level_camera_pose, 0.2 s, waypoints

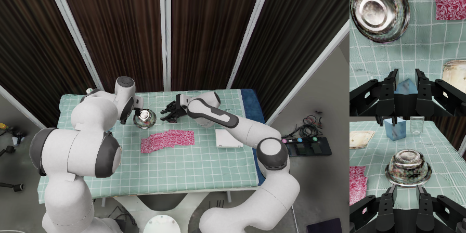R -45 1142 641, -84 54 -1, -1 1 100, 34. L -252 1084 584, -19 98 -1, 1 0 -100, 29. Camera 1189, 1 87 49, 100 -2 0
R489785410416554499499501600034 L437771396481598499501500400029

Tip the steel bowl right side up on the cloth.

R488787411416555499499501600034 L440770403478598499501499400029
